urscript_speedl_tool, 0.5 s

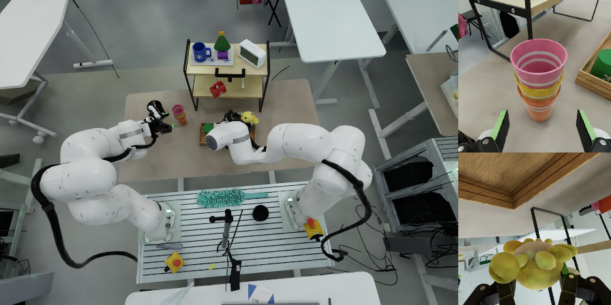R 79 1019 581, 46 58 67, -75 -15 65, 58. L -339 1084 613, 72 44 54, 60 0 -80, 79. Camera 1176, -1 93 35, 100 2 0

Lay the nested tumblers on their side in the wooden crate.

speedl(in_tool([0.078, -0.043, 0.010, 0.94, 0.22, 0.72]), a=5) # right
rq_move(198) # right
speedl(in_tool([0.003, -0.002, -0.003, 0.00, 0.00, 0.00]), a=5) # left
rq_move(7) # left
